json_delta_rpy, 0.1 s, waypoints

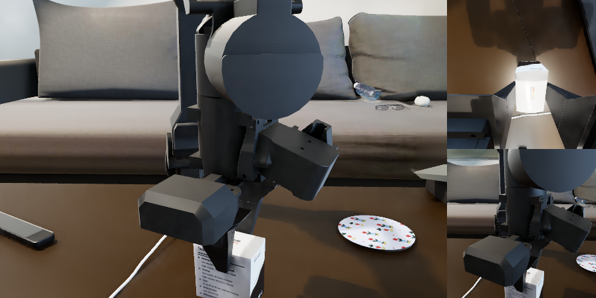R 297 67 77, -4 0 -100, 89 -45 -3, 35. Camera 606 67 259, -96 -2 -27, -2 100 -1

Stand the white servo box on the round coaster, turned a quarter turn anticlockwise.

{"arm": {"position": {"x": -1.5, "y": 3.0, "z": 6.0}, "rotation": {"roll": -0.4, "pitch": 0.1, "yaw": 0.3}, "grip": 0.38}}
